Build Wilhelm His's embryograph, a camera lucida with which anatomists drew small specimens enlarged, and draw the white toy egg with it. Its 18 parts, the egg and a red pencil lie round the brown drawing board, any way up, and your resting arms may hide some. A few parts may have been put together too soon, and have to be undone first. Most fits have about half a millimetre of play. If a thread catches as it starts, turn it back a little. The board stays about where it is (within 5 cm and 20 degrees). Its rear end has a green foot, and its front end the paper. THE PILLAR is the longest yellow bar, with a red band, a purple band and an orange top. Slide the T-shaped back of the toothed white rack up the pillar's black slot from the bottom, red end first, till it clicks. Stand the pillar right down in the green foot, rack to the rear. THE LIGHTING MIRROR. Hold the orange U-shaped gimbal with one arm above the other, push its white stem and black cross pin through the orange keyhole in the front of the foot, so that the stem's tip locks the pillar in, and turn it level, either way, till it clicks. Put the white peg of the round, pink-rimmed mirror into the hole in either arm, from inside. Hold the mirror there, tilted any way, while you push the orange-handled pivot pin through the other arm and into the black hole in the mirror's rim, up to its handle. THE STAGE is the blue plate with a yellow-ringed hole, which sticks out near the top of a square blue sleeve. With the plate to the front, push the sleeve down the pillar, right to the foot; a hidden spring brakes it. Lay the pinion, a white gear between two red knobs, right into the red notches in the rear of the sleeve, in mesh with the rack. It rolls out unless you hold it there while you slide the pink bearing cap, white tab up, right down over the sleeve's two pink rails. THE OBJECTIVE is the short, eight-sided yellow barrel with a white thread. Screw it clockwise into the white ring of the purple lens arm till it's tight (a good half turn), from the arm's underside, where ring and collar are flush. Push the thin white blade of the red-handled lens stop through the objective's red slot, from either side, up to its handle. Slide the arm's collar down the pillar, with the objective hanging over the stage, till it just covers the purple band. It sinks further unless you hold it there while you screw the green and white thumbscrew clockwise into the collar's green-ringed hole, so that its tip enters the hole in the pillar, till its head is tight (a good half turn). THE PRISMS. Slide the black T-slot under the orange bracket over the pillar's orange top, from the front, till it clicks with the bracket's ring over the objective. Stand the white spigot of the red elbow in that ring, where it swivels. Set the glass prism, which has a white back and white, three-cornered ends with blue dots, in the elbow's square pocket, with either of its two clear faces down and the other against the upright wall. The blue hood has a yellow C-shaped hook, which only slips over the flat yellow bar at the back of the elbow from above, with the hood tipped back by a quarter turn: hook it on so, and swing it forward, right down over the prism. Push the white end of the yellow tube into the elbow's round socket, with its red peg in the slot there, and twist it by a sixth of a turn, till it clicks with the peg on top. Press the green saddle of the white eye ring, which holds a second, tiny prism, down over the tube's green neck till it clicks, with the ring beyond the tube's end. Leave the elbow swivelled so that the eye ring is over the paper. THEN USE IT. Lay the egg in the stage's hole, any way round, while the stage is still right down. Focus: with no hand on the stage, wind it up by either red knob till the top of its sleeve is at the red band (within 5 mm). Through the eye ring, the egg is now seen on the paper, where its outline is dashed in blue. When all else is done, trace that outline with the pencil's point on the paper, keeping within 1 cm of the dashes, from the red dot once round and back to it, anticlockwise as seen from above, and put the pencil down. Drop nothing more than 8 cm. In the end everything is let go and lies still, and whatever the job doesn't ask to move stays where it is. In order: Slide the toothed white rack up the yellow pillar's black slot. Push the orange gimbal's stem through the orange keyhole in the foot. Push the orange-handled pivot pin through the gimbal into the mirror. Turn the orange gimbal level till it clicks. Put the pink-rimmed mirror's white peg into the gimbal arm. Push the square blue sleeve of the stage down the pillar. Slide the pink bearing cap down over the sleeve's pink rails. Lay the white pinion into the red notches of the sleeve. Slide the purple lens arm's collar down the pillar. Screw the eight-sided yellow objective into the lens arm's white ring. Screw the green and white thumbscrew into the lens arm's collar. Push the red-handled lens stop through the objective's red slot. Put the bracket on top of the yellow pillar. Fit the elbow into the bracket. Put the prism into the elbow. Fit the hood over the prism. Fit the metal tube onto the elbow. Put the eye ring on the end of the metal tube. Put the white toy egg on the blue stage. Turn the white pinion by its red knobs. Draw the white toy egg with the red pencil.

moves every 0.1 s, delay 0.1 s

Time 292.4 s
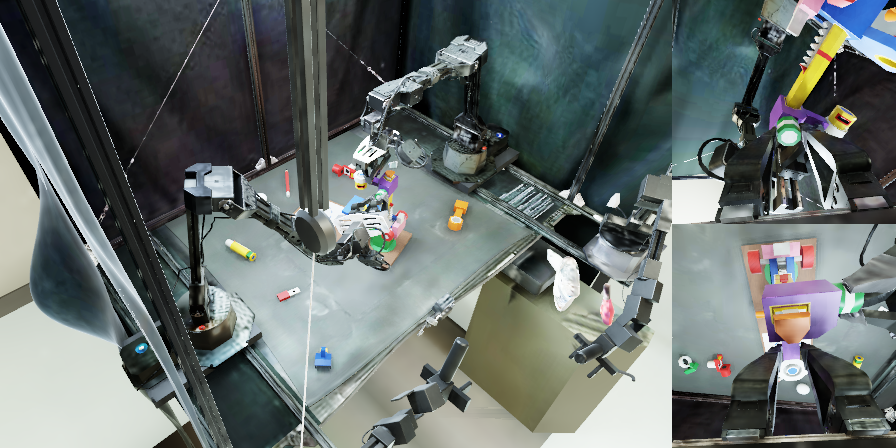C545 R522699492500600498442498419017 L527695477553503585425549545023

L498501502511500518490
L498500502512500519490
L498500502512500519490
L498500501512500519490
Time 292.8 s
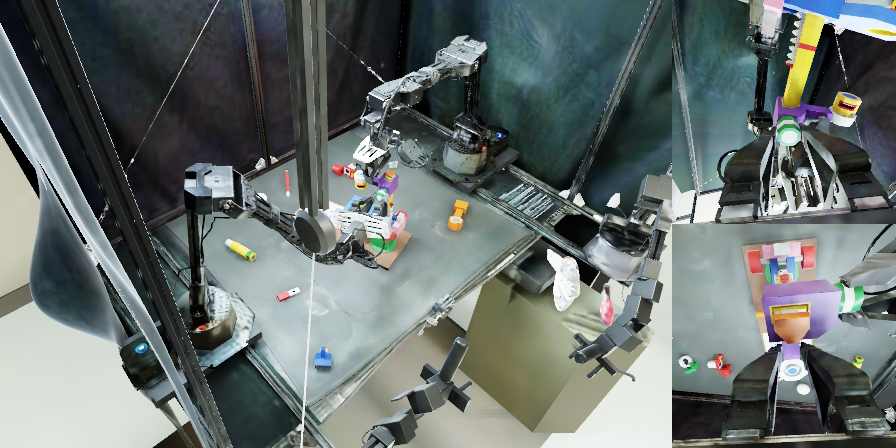C545 R522699492500600498442499419017 L527695477552503585417523550023

L498500501512500519490
L498500501512500519490
L498500501512500519490
L498500501512500519490
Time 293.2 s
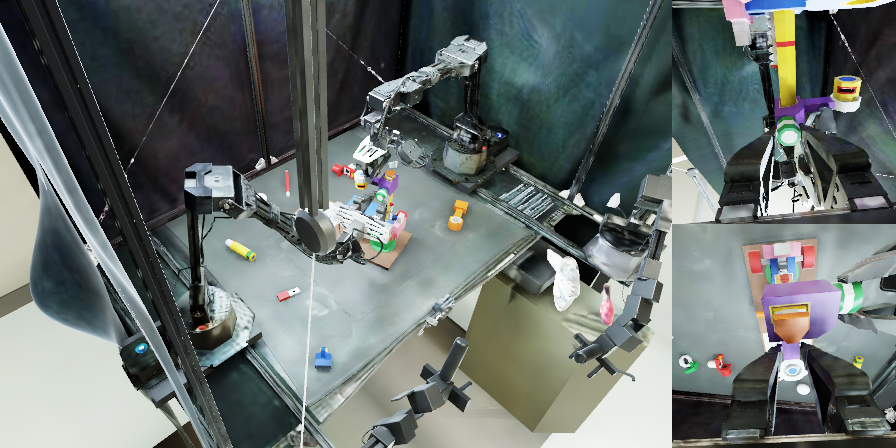C545 R522699492500600498442499418017 L528695477552502586415495552023

L497500501512500519490
L498499501513500519490
L497499500513500519490
L497500501513500520490
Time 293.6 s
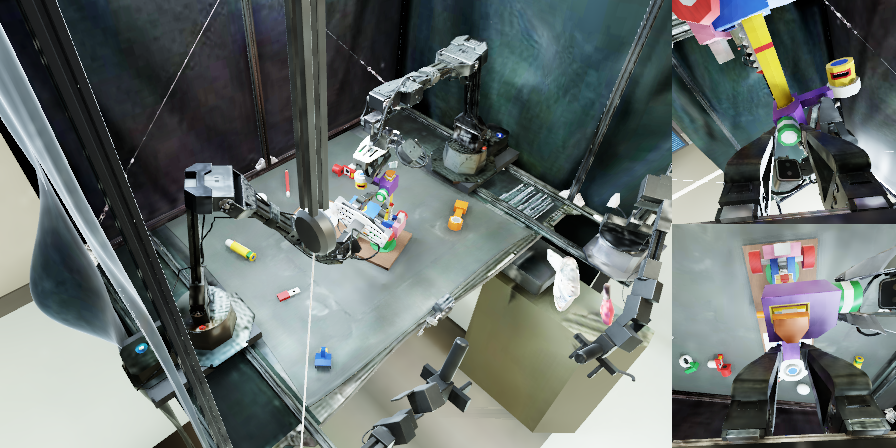C545 R522698492500600498442499418017 L528695477551502586419467549023

L497500501513500520490
L497500500513500521490
L497499501513500521490
L497499501513500521490
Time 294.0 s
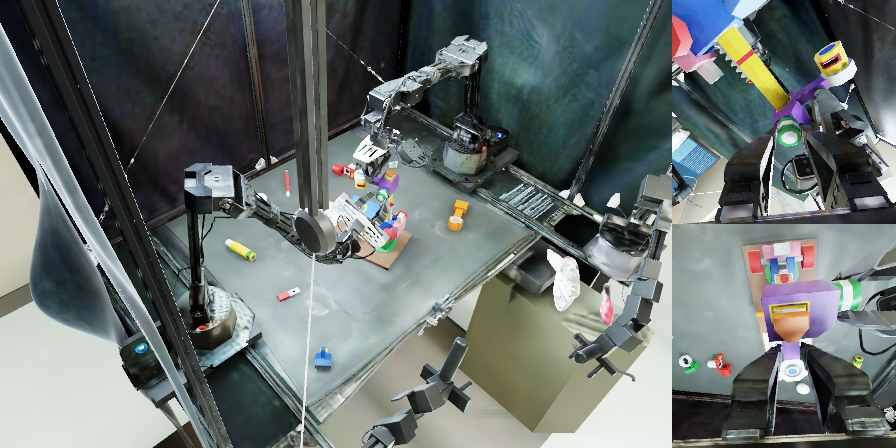C545 R522698492500600498442498418017 L528696477551501586430443542023

L497499500509500514490
L497499500505500507490
L497499500503501503490
L497499500502501502490
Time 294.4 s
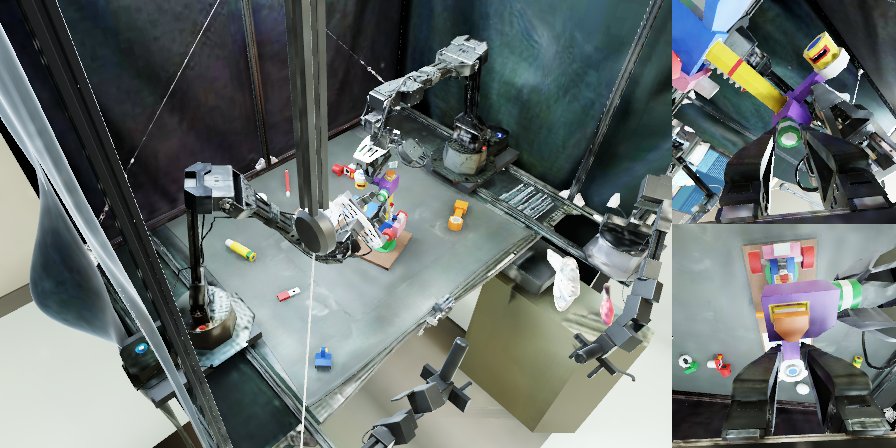C545 R522698492500600498442498418017 L528696478551501586438431537023

L497498500502500502490
L497499500
R499501501 L497499500
R499502501 L498499500
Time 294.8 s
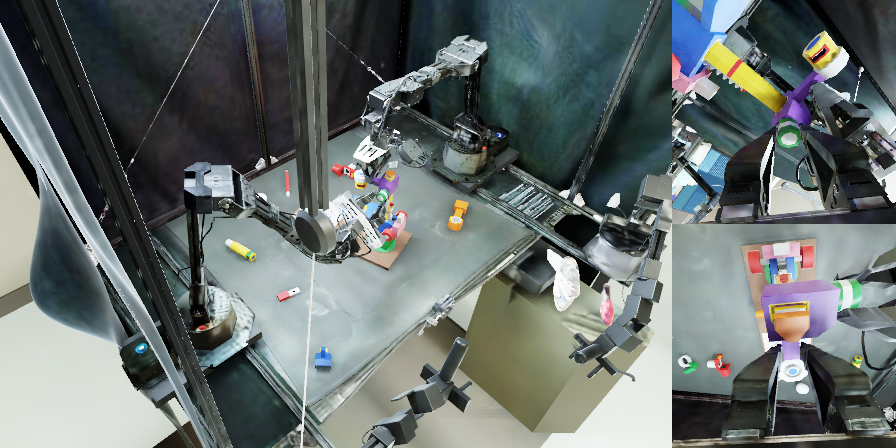C545 R522698492499600498442498418017 L528696477551501586439429537023

L498498500
R500501502
R500502502
hold
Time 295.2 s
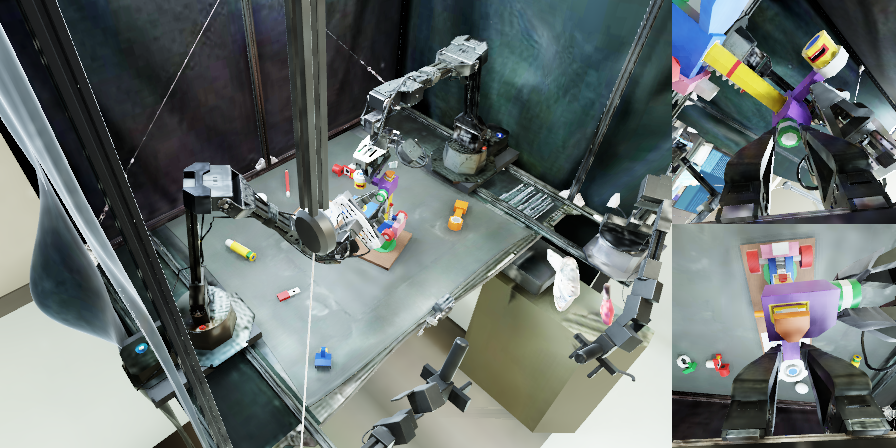C545 R522698492499600498442498418017 L527696477551501586440429536023

hold
R501500500500500500514 L500499501500500500516
R501499500500500500510 L500499501500500500516
R501499501501500500508 L500500500500500500513
R500499503 L504504496
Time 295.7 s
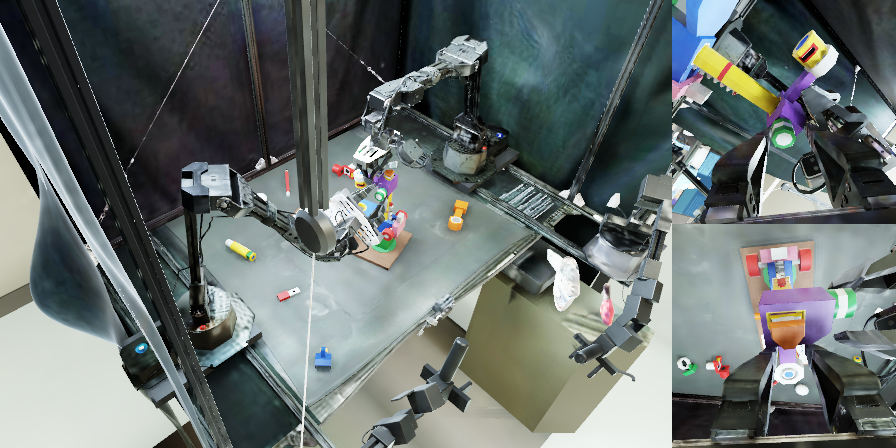C545 R523698491500600497442498419027 L526694479549499587439428534037

R499486506 L505505495
R499471506 L504504495
R502464516500506502500 L503505496
R507465524498511504500 L503505497
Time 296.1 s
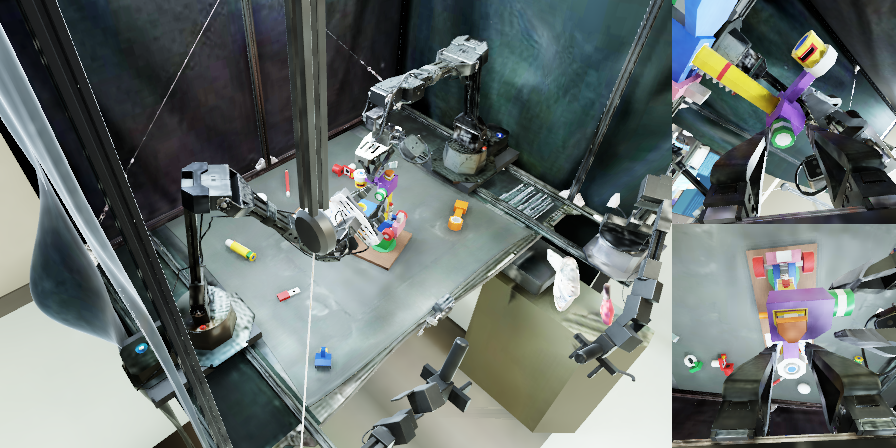C545 R524694492501600499441500419027 L526694479549499587439428534037

R508468527497512505500 L502506498498502501500
R512478532497514504500 L503505496
R516487537498517503500 L503504495
R515491533498515503500 L503502495500502500500
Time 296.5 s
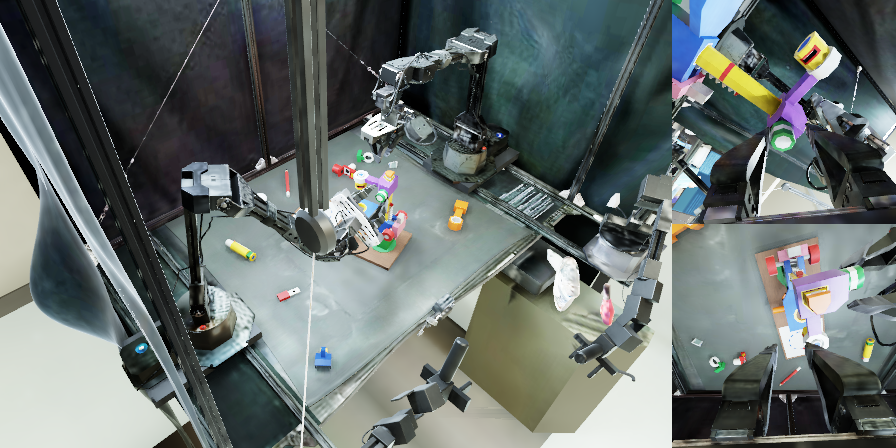C545 R529686500498600496429496429027 L526695479550500587440429535037

R517496533498514503500 L499501486
R519500535498515503500 L494501477
R518502534498515503500 L493500472
R519505534499515502500 L490503476499501500500
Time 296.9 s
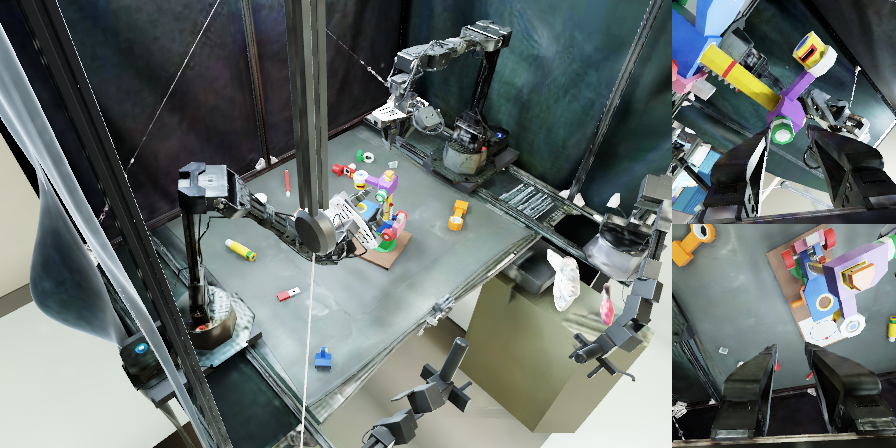C545 R537685510495600493418492444027 L525695475550500586439429535037

R521508533499515502500 L487505483498500500500
R520509533499515502500 L485505487498499500500
R519512532499515502500 L483506497495496497500
R520515533499515502500 L480508506491493495500
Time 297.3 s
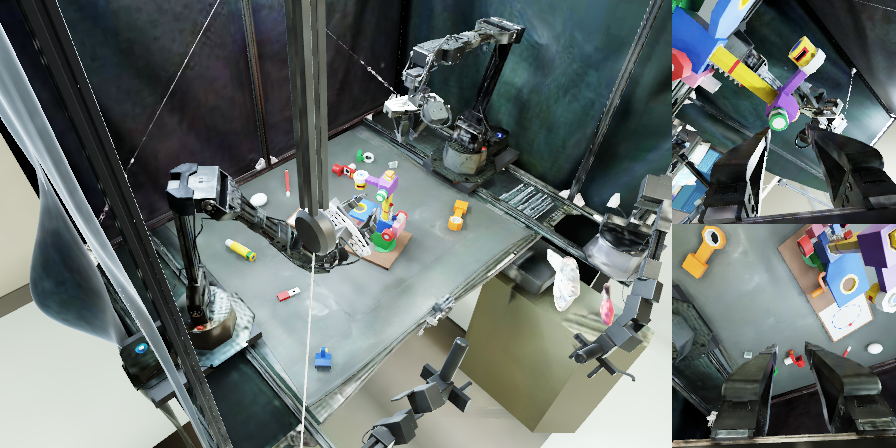C545 R546687520493599492409490460027 L520695471549501587437431535037

R521517532499515501500 L478508512490491495500
R520519530499514501500 L478509512490491494500
R520522529499514501500 L478510512490491494500
R521524528500515501500 L478509510490492494500
